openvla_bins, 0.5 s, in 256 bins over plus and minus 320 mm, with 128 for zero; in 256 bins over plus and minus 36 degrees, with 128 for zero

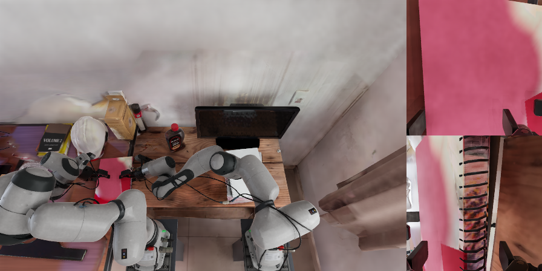R -466 261 1304, -84 34 43, 54 39 75, 84. L -585 255 1276, 39 43 82, 92 -27 -29, 89. Camera 1327, -1 -51 -86

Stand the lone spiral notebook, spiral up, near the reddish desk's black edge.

128 124 122 127 120 133 165 118 120 114 128 128 128 255
